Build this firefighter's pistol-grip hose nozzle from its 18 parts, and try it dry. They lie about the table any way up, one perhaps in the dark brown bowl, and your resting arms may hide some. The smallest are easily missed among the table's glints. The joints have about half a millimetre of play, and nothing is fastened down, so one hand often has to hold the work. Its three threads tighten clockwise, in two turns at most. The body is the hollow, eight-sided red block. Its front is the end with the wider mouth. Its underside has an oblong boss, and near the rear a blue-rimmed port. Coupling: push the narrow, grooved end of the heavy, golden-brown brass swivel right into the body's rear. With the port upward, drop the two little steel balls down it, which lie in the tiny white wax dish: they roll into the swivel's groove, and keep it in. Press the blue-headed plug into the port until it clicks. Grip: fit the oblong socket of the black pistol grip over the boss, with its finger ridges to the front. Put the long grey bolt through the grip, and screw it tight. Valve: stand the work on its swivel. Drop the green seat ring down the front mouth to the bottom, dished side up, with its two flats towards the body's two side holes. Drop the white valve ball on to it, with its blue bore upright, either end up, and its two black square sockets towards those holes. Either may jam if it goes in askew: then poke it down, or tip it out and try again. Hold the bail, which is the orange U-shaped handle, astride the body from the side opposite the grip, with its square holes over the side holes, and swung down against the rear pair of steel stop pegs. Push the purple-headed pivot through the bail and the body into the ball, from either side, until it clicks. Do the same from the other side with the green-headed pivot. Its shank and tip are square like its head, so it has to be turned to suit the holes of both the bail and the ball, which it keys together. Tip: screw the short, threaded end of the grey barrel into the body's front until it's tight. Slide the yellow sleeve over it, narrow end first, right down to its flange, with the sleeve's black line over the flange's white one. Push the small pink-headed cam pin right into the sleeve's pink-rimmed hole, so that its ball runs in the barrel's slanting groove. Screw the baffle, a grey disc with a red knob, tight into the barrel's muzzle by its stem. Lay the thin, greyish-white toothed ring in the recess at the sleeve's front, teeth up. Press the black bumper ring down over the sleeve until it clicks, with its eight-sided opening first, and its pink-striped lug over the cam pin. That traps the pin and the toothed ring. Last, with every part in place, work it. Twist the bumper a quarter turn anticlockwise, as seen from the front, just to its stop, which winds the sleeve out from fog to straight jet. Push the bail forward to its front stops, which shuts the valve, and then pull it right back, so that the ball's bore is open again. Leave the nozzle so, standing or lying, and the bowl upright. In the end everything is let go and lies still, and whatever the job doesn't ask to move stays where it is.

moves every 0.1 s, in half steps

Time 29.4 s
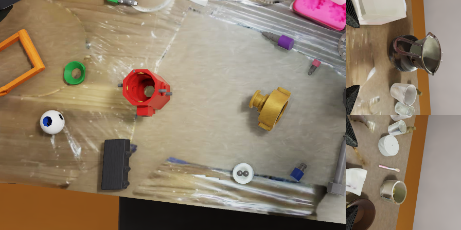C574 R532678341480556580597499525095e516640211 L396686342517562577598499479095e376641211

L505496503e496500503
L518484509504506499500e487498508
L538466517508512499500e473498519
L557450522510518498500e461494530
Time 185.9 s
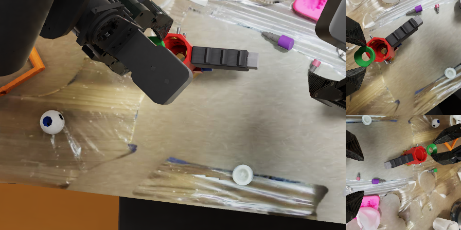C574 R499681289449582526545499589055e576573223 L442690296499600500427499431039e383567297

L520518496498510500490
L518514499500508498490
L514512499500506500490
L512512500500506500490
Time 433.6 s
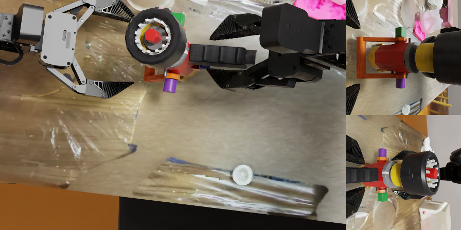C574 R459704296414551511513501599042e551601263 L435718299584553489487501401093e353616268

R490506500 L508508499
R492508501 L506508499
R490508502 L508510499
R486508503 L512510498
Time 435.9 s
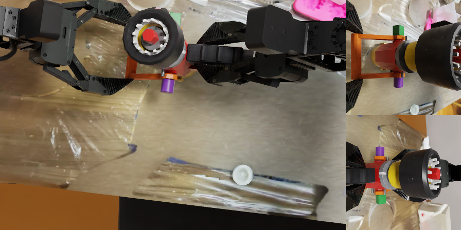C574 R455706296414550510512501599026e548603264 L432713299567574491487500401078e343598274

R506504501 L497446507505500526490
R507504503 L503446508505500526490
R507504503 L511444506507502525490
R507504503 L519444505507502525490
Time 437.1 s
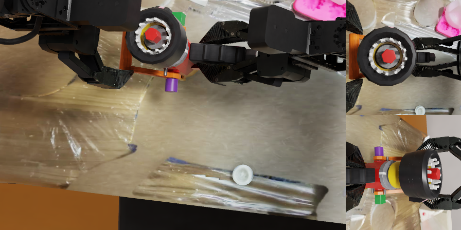C574 R456706296414550511513501599026e548603264 L436695299527596497488500401078e356581289

L514492499
L514492499
L512492500
L512492500
L512494498
L512494498
L510494500
L510494500
L510494498
L510494498
L510494500
L510494500
L510496498
L510496498
L510494500
L510494500
L510496498
L510496498
L510496500
L510496500
L516490499501502504490
L524484498502502510490
L522486498503502506490
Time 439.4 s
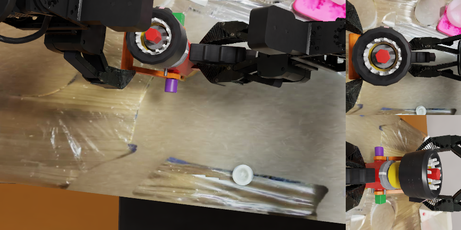C574 R456706296414551511513501599026e548603264 L437694298522597497488500401078e360580291

L520488500
L516492501
L516492501
L516492501
L516492501
L516492501
L516492501
L516492501
L516492501
L503500504499502484490
L491510504497502472490
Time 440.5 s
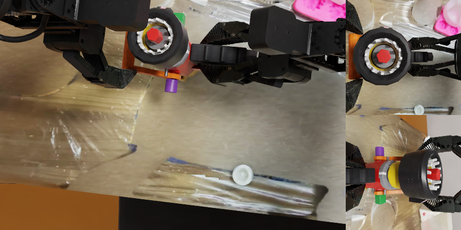C574 R456706296414551511513501599026e548603264 L437694298528596496486500401078e357581289

L478522504498500470490
L470530504499500474490
L470540504497498474490
L470544504495498474490
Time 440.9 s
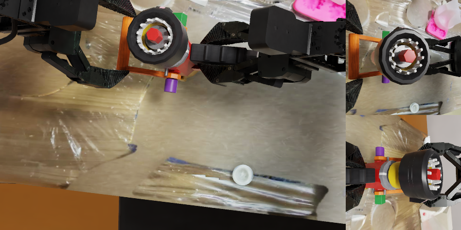C574 R456706296414551511513501599026e548603264 L434699299548587494486501401078e344585281

L476548502498498476490
L482550501498498476490
L488550502496498476490
L492548501495498474490
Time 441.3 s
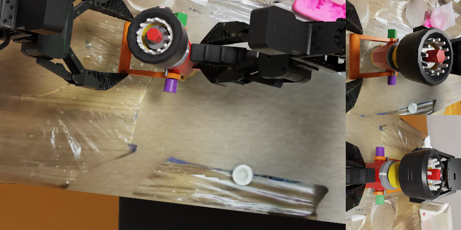C574 R456706296414551511513501599026e548603264 L433707299564576491486500401078e341593275

L500550500498498476490
L504550499498498476490
L502534500497498486490
L504528499498498490490
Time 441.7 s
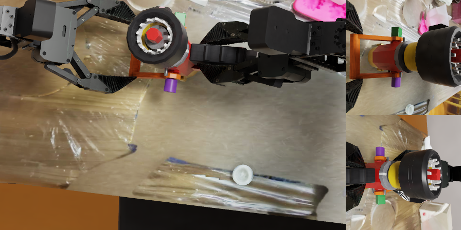C574 R456706296414551511513501599026e548603264 L434713299575565490486501401078e345604272

L508526501497500486490
L510530500497498486490
L504522501499498492490
L504516501499498494490
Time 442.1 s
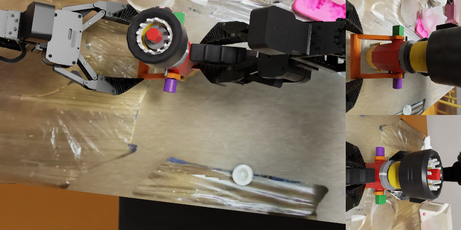C574 R456706296414551511513501599026e548603264 L436716299580559489486501401078e350611271

L504516501499498494490
L508518501499498492490
L508516501499498492490
L508516501501498492490
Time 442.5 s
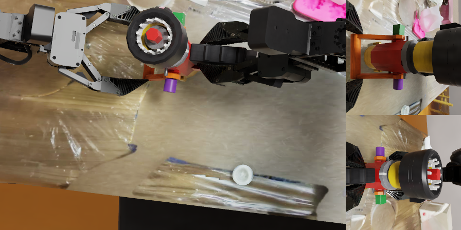C574 R456706296414551511513501599026e548603264 L438718299584553488486501401078e355617268

L506516501
L504514501
L502510502
L502510502
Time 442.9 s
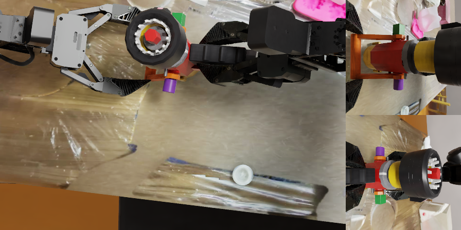C574 R456706296414550511513501599026e548603264 L438719299585551489486502401078e357619267

L502510502
L502510502
L500508502
L500508502
L500508502
R500500502500500500516 L500508502498498500516
R500500502500500500516 L500508502498498500516
R500500502500500500514 L500508500498498502514
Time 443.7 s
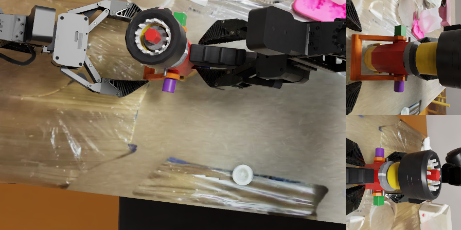C574 R455706296414550510512501599037e548603264 L439720299585551489487501401089e358620267

R503502504502502500507 L499504496500500502507
R503502506
R503500504 L498502498
R503498506
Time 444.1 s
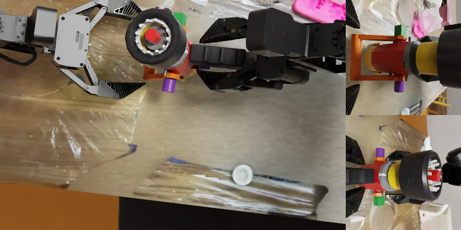C574 R455706295414550510513501599041e548603264 L439720299585551489487502401093e358620267

R503498506
R503500506 L499502496
R503500506 L499502496
R503500506 L498502498
R503500506 L496502499
R503500506 L498502498
R503498504 L498502498
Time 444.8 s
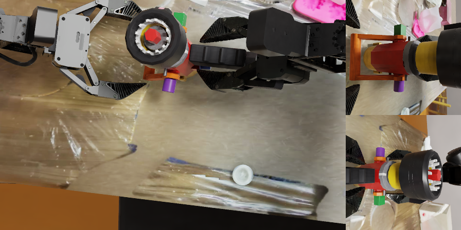C574 R455706296414550511513500599041e549603264 L439720299585552489487501401093e357619267

R503498504
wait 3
R522486500 L478488502
R542474496 L458476506
R554462496 L445462510
R554454496 L452450507
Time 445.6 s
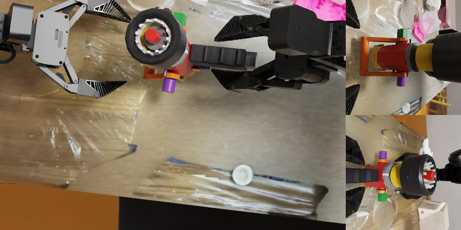C574 R463700295414550511513501599041e554597261 L431715300585552489487501401093e350614267

R553432498 L454430506
R553416498 L454414506
R549406501 L455404508
R549404503 L457404508
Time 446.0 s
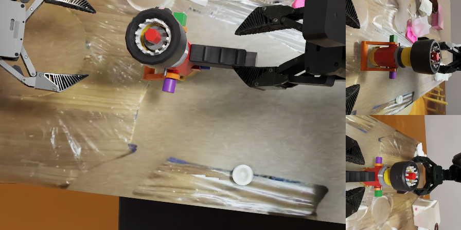C574 R472685293414550510512501599041e564586254 L421699300585552489487501401093e337602266

R531440504 L477440506
R514476508 L493476505
L503498495
hold
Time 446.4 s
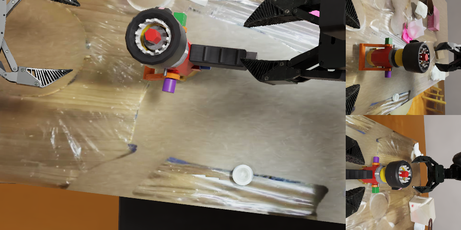C574 R475680294414550511513500599041e568581250 L420694301585552489487502401093e333597264

hold
hold
hold
hold
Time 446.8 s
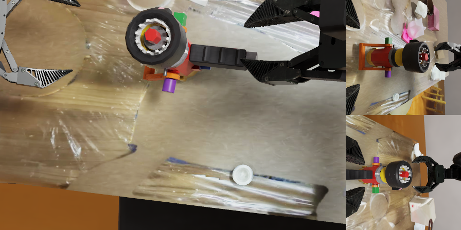C574 R475680294414550511513500599041e568581250 L420694301585552489487501401093e333597264

hold
hold
hold
hold
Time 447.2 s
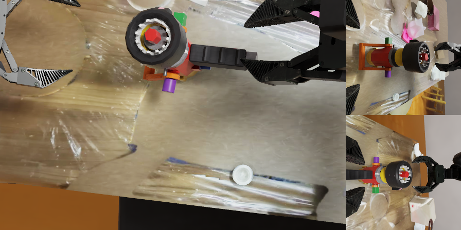C574 R475680294414550511513500599041e568581250 L420694301585552489487501401093e333597264

hold
hold
hold
hold
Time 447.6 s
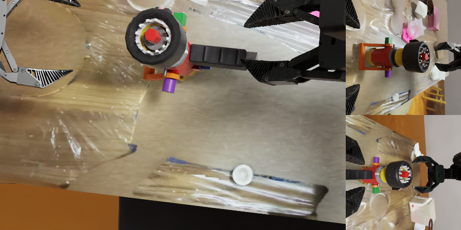C574 R475680294414550511513500599041e568581250 L420694301585552489487501401093e333597264

done
